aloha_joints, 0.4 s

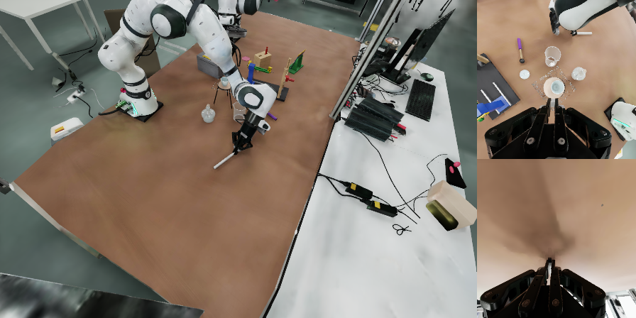R joints 14 44 -5 -98 -34 120 -37, 596 -549 18, -17 -57 -80, 95 -32 3, 8. L joints -37 39 -38 -87 33 136 -55, 330 -191 234, 16 -33 -93, -50 -84 21, 12. Camera 860 -1147 876, -22 54 -81, 89 46 7
[-0.637, 0.679, -0.662, -1.512, 0.582, 2.382, -0.953, 0.14, 0.238, 0.764, -0.087, -1.717, -0.597, 2.086, -0.651, 0.10]

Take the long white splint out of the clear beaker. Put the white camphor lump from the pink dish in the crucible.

[-0.700, 0.814, -0.638, -1.336, 0.613, 2.340, -0.850, 0.00, 0.215, 0.771, -0.070, -1.704, -0.584, 2.076, -0.686, 0.00]
